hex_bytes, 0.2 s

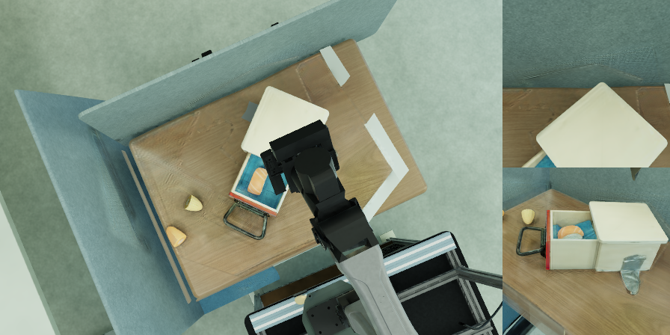R 76 1059 122, -31 68 67, 91 0 42, 74. Camera 1293, 0 100 10, 100 0 0

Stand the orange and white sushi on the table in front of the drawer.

7B57997FF7B079F89E5DD
